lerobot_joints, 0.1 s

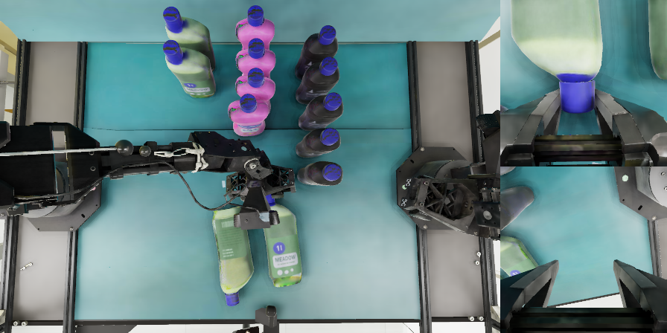R joints 9 -36 31 1 95 113, -29 -295 241, 0 0 -100, -27 -96 0, 55. L joints 8 32 1 -34 50 116, -19 -46 19, -39 -24 -89, -10 97 -22, 27. Camera -2 3 701, 8 -1 -100, 0 -100 1
{"right_j1.pos": 8.7, "right_j2.pos": -35.8, "right_j3.pos": 31.2, "right_j4.pos": 0.7, "right_j5.pos": 94.6, "right_j6.pos": 113.1, "right_grip.pos": 90, "left_j1.pos": 7.9, "left_j2.pos": 32.4, "left_j3.pos": 1.3, "left_j4.pos": -34.0, "left_j5.pos": 49.6, "left_j6.pos": 116.4, "left_grip.pos": 43}

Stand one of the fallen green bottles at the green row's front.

{"right_j1.pos": 8.7, "right_j2.pos": -35.8, "right_j3.pos": 31.2, "right_j4.pos": 0.7, "right_j5.pos": 94.6, "right_j6.pos": 113.1, "right_grip.pos": 90, "left_j1.pos": 0.5, "left_j2.pos": 29.8, "left_j3.pos": -11.3, "left_j4.pos": -10.5, "left_j5.pos": 58.9, "left_j6.pos": 102.1, "left_grip.pos": 0}
